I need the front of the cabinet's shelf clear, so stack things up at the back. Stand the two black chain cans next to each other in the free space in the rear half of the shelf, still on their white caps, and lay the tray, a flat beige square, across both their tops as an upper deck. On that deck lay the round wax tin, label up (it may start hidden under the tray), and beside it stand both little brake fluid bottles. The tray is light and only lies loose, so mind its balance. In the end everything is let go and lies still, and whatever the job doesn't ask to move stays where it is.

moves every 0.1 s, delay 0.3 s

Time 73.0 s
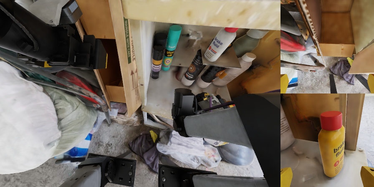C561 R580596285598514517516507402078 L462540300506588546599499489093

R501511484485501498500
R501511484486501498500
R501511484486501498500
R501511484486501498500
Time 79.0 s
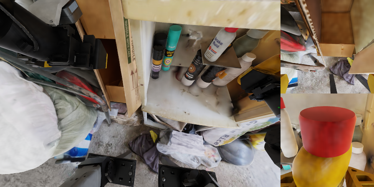C561 R587553301508505600600505491040 L462540300506588546599499489093

R497474500507497495500
R497473500507498495500
R497474500507498495500
R498474500507498495500
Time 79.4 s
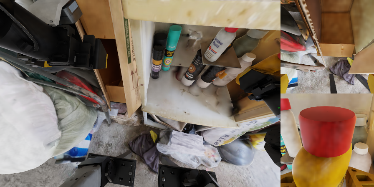C561 R586552301507505600600505493040 L462540300506588546599499489093

R497474500507498495500
R498474500507498494500
R498474500507498494500
R498474500507498494500
R498474500507498494500
R498474500507499494500
R498477500506499495500
R498481500505499496500
R498481500505499497500
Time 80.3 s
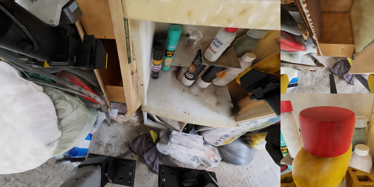C561 R586551301506504600600504494040 L462540300506588546599499489093

R498481500505499497500
R497482500505499497500
R497482500505499496500
R498482500505499496500
R497482500505499496500
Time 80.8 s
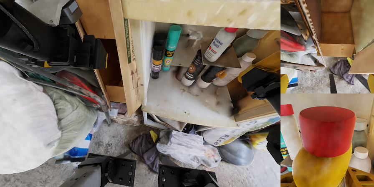C561 R586550301506503600600504494040 L462540300506588546599499489093

R497483500504499497500
R497483499504499497500
R497483500504499497500
R500484505503500497500
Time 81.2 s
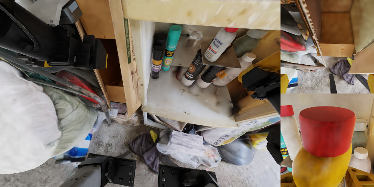C561 R586550301506503600600504494040 L462540300506588546599499489093

R502484511501502497500
R503479524501501496500
R503478534500501496500
R502479541503501497500
R502480542505502497500
R503483534506503498500
